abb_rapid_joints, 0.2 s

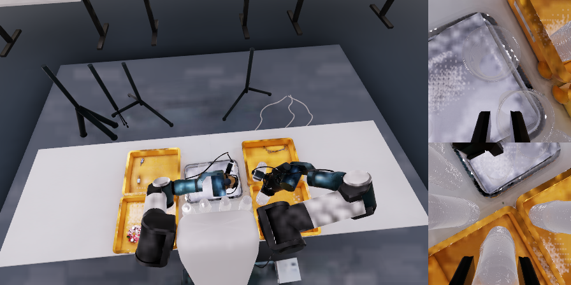R joints -17 -110 27 -138 -80 32 -98, 243 -265 213, 17 30 -94, 86 -51 0, 45. L joints -71 23 -70 -98 27 72 24, 335 -95 117, 38 -29 -88, -45 -89 10, 20. Camera -145 6 1334, 52 -2 -85, -9 -100 -2
T_ROB_R: MoveAbsJ [-17.1,-110.5,27.5,-138.1,-79.5,32.1,-97.6], vmax, fine, tool0;
T_ROB_R: g_MoveTo 45.3;
T_ROB_L: MoveAbsJ [-71.3,23.0,-69.8,-97.7,26.5,72.4,23.7], vmax, fine, tool0;
T_ROB_L: g_MoveTo 19.7;

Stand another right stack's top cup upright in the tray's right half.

T_ROB_R: MoveAbsJ [-17.2,-111.3,27.3,-138.3,-80.1,31.6,-98.0], vmax, fine, tool0;
T_ROB_R: g_MoveTo 42.7;
T_ROB_L: MoveAbsJ [-71.5,23.2,-69.6,-98.0,26.6,72.7,23.5], vmax, fine, tool0;
T_ROB_L: g_MoveTo 20.2;
